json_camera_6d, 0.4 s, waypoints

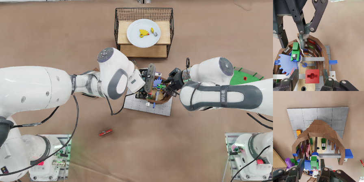R 138 -26 938, -47 19 86, -20 93 -31, 34. L 63 0 938, 51 36 78, -20 93 -30, 48. Camera 1065, -3 -32 -95
{"right": {"position": [0.138, -0.026, 0.938], "rotation": [0.861, 0.323, 0.394, -0.205, 0.927, -0.314], "gripper": 0.034}, "left": {"position": [0.063, 0.000, 0.938], "rotation": [0.839, 0.001, -0.544, -0.195, 0.934, -0.300], "gripper": 0.048}}

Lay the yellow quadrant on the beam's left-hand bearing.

{"right": {"position": [0.180, -0.042, 0.885], "rotation": [0.885, 0.243, 0.397, -0.134, 0.950, -0.282], "gripper": 0.034}, "left": {"position": [0.032, -0.032, 0.894], "rotation": [0.851, -0.031, -0.524, -0.159, 0.936, -0.313], "gripper": 0.048}}
